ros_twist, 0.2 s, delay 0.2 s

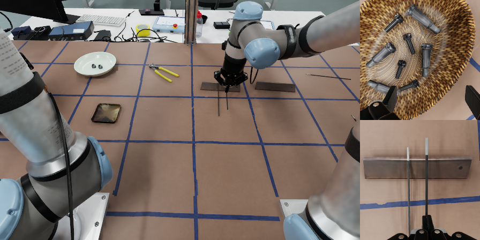R 537 -142 65, 12 -1 -99, -6 -100 0, 2. L 475 654 113, 0 0 -100, 67 -74 0, 88. Camera -90 41 591, 65 1 -76, 2 -100 1

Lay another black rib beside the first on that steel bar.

right_twist: {linear: {x: -0.005, y: 0.004, z: -0.054}, angular: {x: 0.00, y: 0.00, z: 0.00}}
right_gripper: {position: 0.000}
left_twist: {linear: {x: 0.000, y: 0.000, z: 0.000}, angular: {x: 0.00, y: 0.00, z: 0.00}}
left_gripper: {position: 0.089}
